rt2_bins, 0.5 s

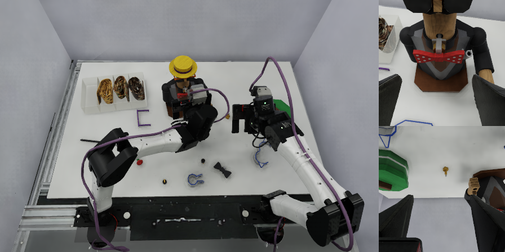R 292 -227 180, 71 7 -70, -7 100 4, 91. L 389 -7 186, 97 21 -12, 21 -98 1, 92. Camera -170 17 962, 50 -3 -87, -2 -100 3

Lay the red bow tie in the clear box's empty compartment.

0 128 128 128 128 128 128 1 140 129 128 127 129 126 0
